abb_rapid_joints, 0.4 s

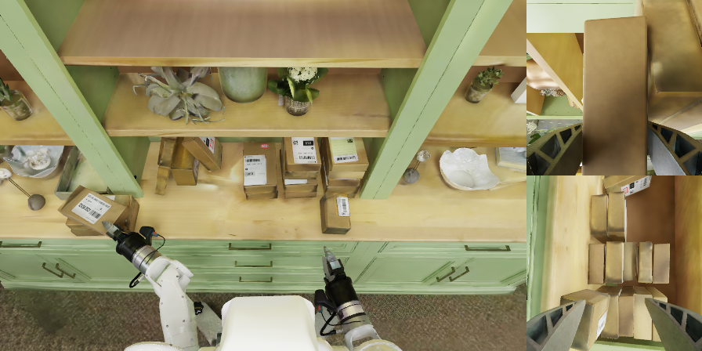R joints 27 60 -90 -132 -73 6 -15, 335 -185 117, 96 25 -15, 14 4 99, 57. L joints 100 -94 -106 -99 90 38 2, 435 508 109, 60 80 0, 0 0 -100, 43. Camera -3 3 1085, 54 0 -84, -1 -100 -1
T_ROB_R: MoveAbsJ [26.7,60.0,-89.8,-131.8,-72.7,6.0,-14.9], vmax, fine, tool0;
T_ROB_R: g_MoveTo 57.0;
T_ROB_L: MoveAbsJ [100.3,-94.0,-105.7,-98.8,90.3,37.9,1.8], vmax, fine, tool0;
T_ROB_L: g_MoveTo 42.9;

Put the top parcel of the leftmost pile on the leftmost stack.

T_ROB_L: MoveAbsJ [102.9,-94.4,-104.4,-103.3,91.8,37.7,-0.1], vmax, fine, tool0;
T_ROB_L: g_MoveTo 0.0;
